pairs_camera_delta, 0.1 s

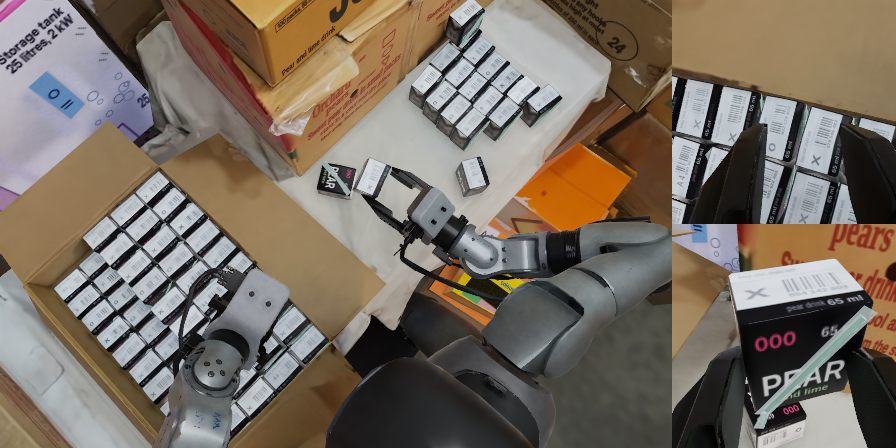R 61 -56 741, -79 -58 20, 60 -79 7, 42. L -96 94 660, 20 -37 91, 84 54 4, 32. Camera 854, 0 -19 -98

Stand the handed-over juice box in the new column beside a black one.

R: position x=-70 y=+23 z=-15 rotation rx=+3.5 ry=-1.5 rz=-0.2 grip=-6 | L: position x=+11 y=-55 z=-8 rotation rx=+5.4 ry=-3.4 rz=-5.4 grip=+1
